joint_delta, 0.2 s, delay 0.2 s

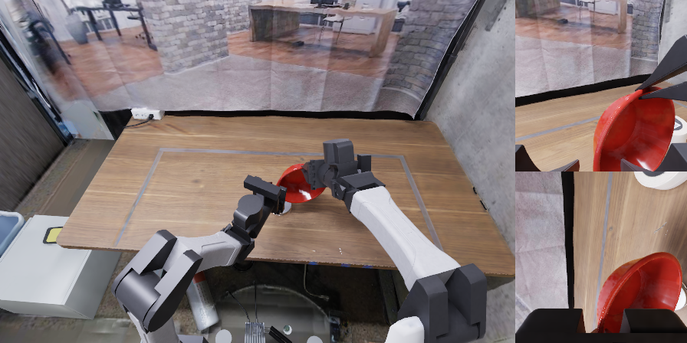R joints 18 96 85 -26 8 95, 469 -77 238, 79 11 -61, -60 -10 -79, 6. L joints -33 102 49 53 -9 0, 445 -4 167, 91 -40 -1, -40 -91 -1, 46. Camera -59 23 824, 65 4 -75, 6 -100 -1

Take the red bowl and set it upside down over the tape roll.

R504496498497497501494 L503502497493500498498
